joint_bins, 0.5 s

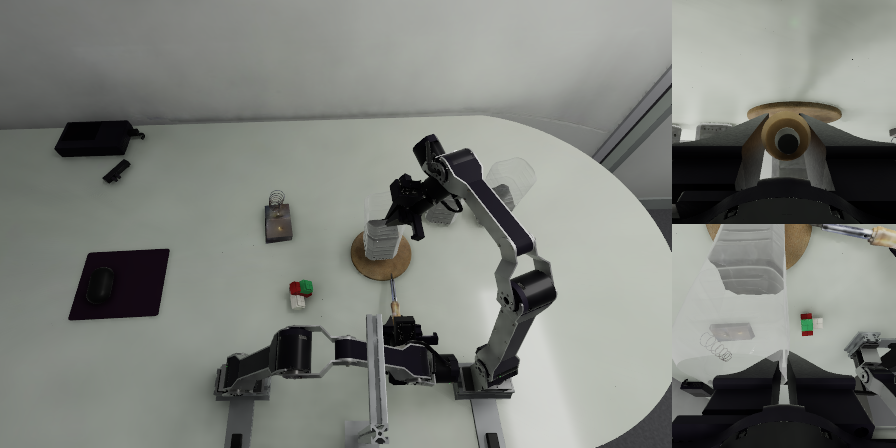R joints 20 105 102 -75 -34 -69, 318 -65 246, -5 58 -81, -100 -7 1, 2. L joints -90 125 81 -46 -50 -90, 141 -93 62, 77 0 -64, -1 100 -1, 24. Camera -127 41 989, 51 2 -86, 0 -100 -2

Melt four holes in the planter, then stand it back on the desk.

142 102 95 176 150 208 0 128 128 128 128 128 128 0
